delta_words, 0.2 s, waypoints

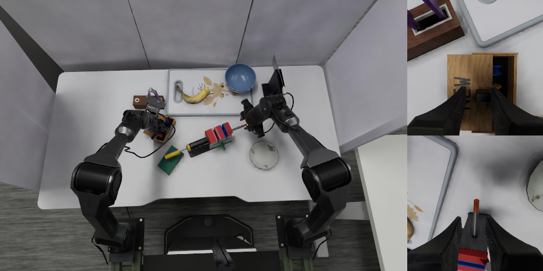R 163 894 330, -20 97 11, 42 18 -89, 27. L -182 941 341, 11 96 26, 90 1 -43, 29. Camera 998, 0 95 30, 100 0 0

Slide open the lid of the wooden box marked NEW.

R left 9 up 21 near 9 tipaway 6 ccw 13 tipright 3 open 1 L left 20 away 10 tipnear 1 ccw 1 close 1
